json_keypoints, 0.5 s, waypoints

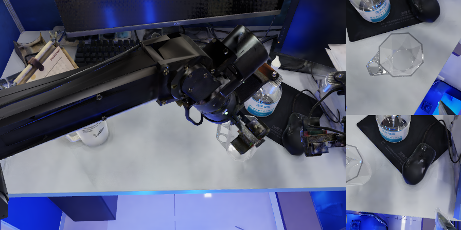R 205 -300 203, 57 2 -82, 2 -100 0, 84. L 252 -136 195, 30 -43 -85, -86 -52 -4, 86. Camera -41 -6 627, 58 -3 -81, -6 -100 0
{"right": {"points": [136.2, -302.1, 301.5, 203.6, -248.4, 203.2, 206.1, -352.2, 203.0]}, "left": {"points": [216.9, -84.6, 297.7, 206.9, -163.4, 193.2, 297.8, -108.6, 197.2]}}

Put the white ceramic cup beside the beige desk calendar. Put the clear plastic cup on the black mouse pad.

{"right": {"points": [136.1, -302.1, 301.3, 203.6, -248.1, 203.0, 206.1, -352.4, 202.9]}, "left": {"points": [216.4, -82.5, 298.3, 204.6, -161.5, 193.8, 297.0, -106.7, 197.2]}}
